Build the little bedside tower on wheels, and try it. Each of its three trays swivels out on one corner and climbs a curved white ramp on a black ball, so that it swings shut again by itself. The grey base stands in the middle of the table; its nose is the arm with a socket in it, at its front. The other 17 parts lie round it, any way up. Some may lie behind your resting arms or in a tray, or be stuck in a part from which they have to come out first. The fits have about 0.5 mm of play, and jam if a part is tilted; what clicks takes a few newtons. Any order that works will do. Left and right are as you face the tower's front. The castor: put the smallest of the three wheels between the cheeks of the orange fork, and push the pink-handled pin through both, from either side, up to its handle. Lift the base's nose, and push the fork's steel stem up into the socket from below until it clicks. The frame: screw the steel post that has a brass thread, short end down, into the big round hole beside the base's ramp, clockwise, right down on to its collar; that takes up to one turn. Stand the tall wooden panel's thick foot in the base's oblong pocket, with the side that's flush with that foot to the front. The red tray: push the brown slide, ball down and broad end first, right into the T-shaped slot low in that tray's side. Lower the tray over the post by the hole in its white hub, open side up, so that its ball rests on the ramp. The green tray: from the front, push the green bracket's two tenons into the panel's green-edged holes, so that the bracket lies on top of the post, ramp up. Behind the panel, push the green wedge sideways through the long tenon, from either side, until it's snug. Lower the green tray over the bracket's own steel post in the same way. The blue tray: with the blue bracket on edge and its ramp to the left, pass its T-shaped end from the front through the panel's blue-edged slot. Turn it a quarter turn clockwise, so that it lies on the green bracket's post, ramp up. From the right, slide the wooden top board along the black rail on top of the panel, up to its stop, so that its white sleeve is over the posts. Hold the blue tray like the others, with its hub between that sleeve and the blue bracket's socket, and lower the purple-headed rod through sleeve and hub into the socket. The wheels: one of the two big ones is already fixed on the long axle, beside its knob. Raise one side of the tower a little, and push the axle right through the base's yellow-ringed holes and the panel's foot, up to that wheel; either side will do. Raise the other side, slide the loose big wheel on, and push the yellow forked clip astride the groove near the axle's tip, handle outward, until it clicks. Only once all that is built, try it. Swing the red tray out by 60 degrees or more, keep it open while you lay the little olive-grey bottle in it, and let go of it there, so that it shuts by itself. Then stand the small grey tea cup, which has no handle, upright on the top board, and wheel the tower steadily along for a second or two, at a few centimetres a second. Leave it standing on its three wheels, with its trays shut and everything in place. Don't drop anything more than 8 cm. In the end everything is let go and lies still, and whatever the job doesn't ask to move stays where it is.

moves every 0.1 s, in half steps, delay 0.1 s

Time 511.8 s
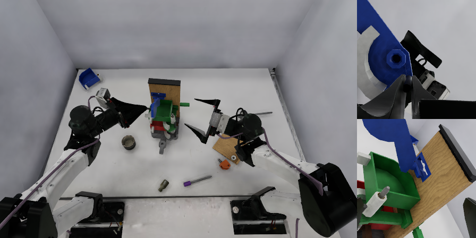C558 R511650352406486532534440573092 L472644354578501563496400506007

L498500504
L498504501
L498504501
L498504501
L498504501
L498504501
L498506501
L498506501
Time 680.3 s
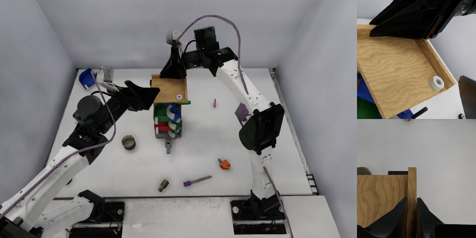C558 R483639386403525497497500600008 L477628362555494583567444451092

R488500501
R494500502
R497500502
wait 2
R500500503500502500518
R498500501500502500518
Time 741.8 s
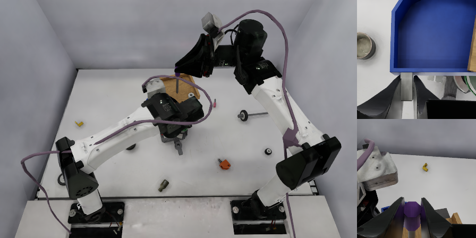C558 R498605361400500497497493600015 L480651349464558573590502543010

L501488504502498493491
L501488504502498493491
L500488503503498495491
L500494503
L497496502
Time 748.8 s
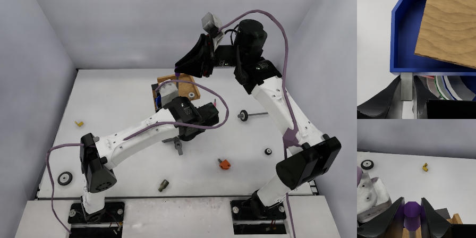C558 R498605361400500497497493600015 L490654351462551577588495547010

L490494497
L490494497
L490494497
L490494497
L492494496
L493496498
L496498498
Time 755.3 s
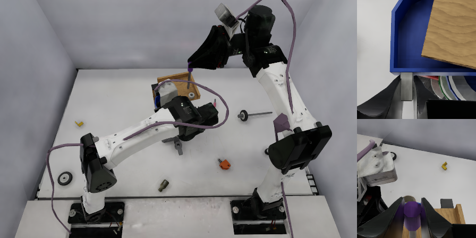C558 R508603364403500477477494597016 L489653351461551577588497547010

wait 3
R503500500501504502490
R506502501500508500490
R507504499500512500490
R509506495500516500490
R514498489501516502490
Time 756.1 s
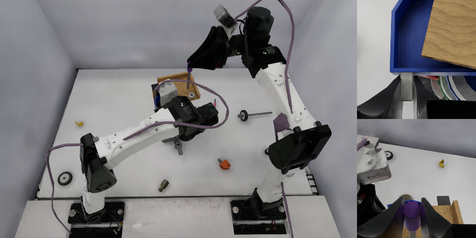C558 R507606366402501480480496598016 L489653351461551577588497547010

R518488484504518502490
R519482485507518502490
R519484488506518501490
R514490492504514502490
R511496491503508500490
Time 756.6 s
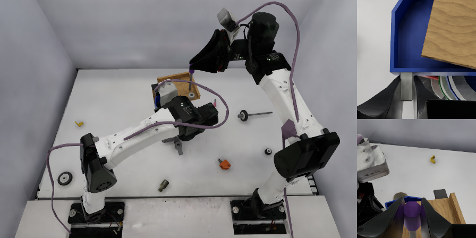C558 R509606365401501489489495599016 L489653351461551577588497547010

R509500493
R508496494
R508496491
R508494491
R508496491
R508494491
R508494491
R508494491
R508494491
R508494491
R507494492
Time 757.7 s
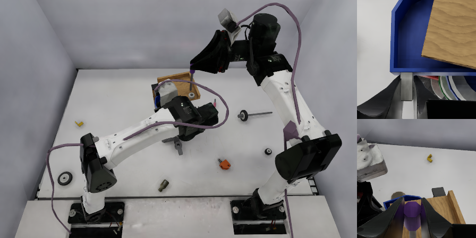C558 R510606365400501492492495600016 L489653351461551577588497547010

R505496491
R502498493
R500504497
R500506500
R500506500
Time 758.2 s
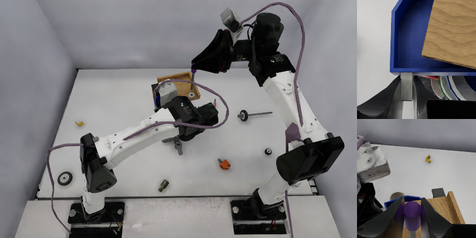C558 R510605364400501492492494600016 L489653351461551577588497547010

R500504500
R500504500
R500504500
R500504500
R500504500
R500504500
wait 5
R500502497
R502506499
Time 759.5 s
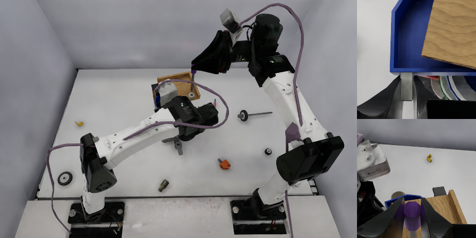C558 R510605364400501492492495600016 L489653351461551577588497547010

R502510499
R501508502504500502490
R501508502
R501504502505500503490
R501504502
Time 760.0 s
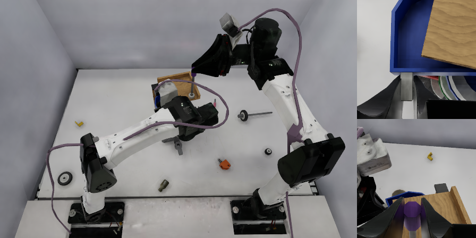C558 R511608364400501493493495600016 L489653351461551577588497547010

R500506503
R499508506
R498512507
R499514506
R499516506
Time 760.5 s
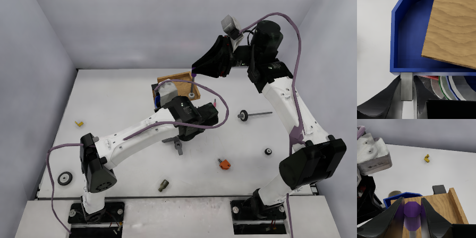C558 R511608363400500493493492599016 L489653351461551577588497547010

R498520507
R499522508493500498490
R497522510493500498490
R499522511492500499490
R497522510492500499490
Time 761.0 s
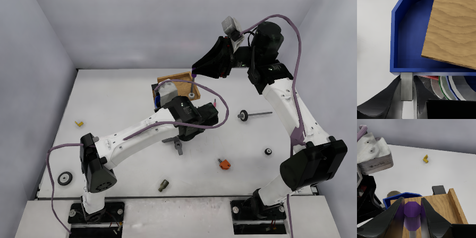C558 R511608363400500493493490599015 L489653351461551577588497547010

R497522510492500499490
R497522512490500497490
R497522512490500497490
R497522512490500497490
R497522512489500496490
R497522512489500496490
R497520512488500497490
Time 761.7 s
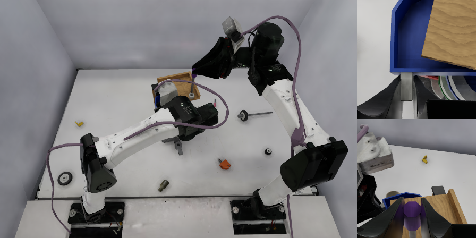C558 R511608362400499493493489599016 L489653351461551577588497547010

R497520512489500499490
R497520515489500499490
R497520515490500497490
R498520514490500497490
R497520515490500497490
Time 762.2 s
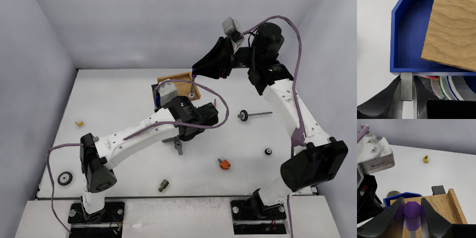C558 R511608362400500493493489599016 L489653351461551577588497547010

R499514511492500499490
R499506508493500498490
R499500506496500498490
R500494503499500498490
R500490503
R500486503
R499486506493500501490
R499488508490500500490
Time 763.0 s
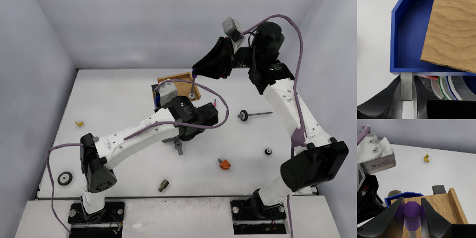C558 R511608362400500493493490599016 L489653351461551577588497547010

R499490511487500500490
R498490514486500498490
R497490515486500498490
R496496518483500498490
R497506515482498499490
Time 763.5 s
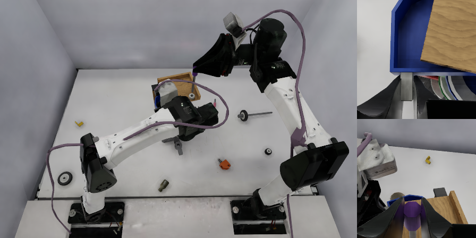C558 R511605362400500493493492599016 L489653351461551577588497547010

R497508515483500498490
R497506515487498500490
R497508515492498499490
R497508515492498499490
R497508515492498499490
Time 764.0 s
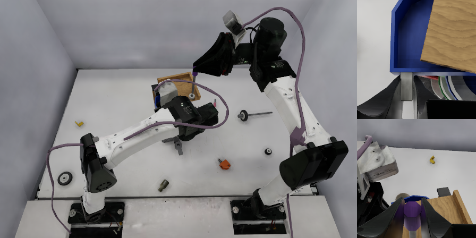C558 R511605362400500493493497600016 L489653351461551577588497547010

R497508515492498499490
R496508514494498499490
R496508514494498499490
R496506514494498499490
R496508514494498499490
R496508514494498499490
R497508515494498499490
R496506514494498499490
R496508514494498499490
R496506514494498499490
R496506514494498499490
R497508515494498499490
R495510519494498499490
R494512525494498499490
R494512525494498499490
R496508521
R497500510
R498494501
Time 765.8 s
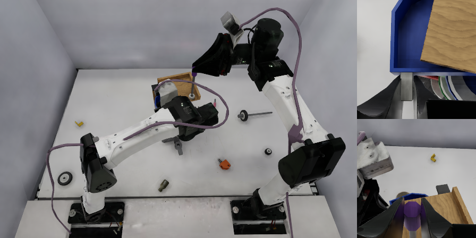C558 R511607364400500493493499600016 L489653351461551577588497547010

R498492501
R498494501
R498494501
R498494501
R498494501
R498494501
R498494501
R500494503
R500494503
R498500504
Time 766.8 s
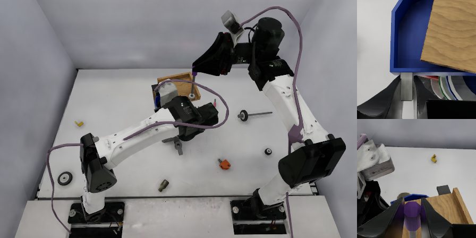C558 R511606363400500493493500600016 L489653351461551577588497547010

R498504507
R498506507
R498506507
R498506507
R498506507
R498506507
R499506506
R500504503
hold
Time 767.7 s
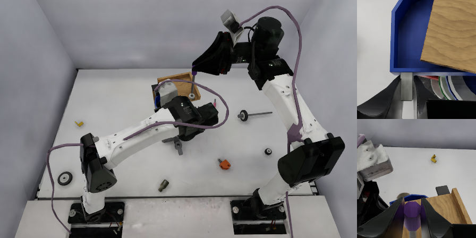C558 R511606364400500493493500600016 L489653351461551577588497547010

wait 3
R500502497
R499504496
R501506494
R501506494
R501506494
R501506494
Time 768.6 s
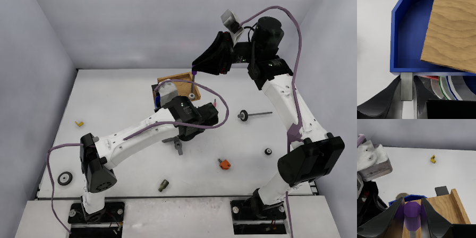C558 R511606364400500493493499600016 L489653351461551577588497547010

R501506494
R501508494
R501508494
R501506494
R501508494
R501508494
R501508494
R501508494
R501508494
R501508494
R501504494
R501498492
R502492493
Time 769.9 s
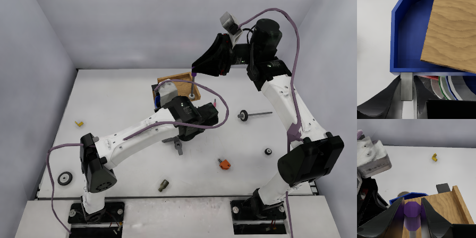C558 R511608364400500493493501600016 L489653351461551577588497547010

R502492493
R501494494
R501494494
R501494494
R501494494
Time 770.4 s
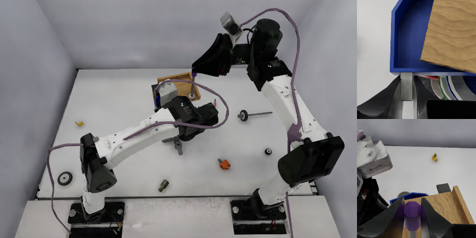C558 R511608364400500493493501600016 L489653351461551577588497547010

R501494494
R501494494
R500496497
hold
hold
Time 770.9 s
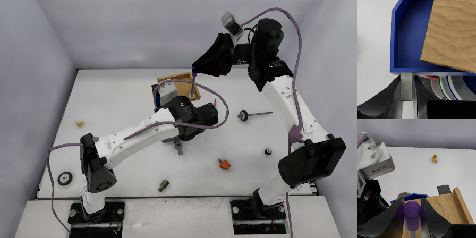C558 R511607363400500493493500600016 L489653351461551577588497547010

hold
R498504501
R498506501
R498510501
R500512500
R500510500
R499506498
R499504498
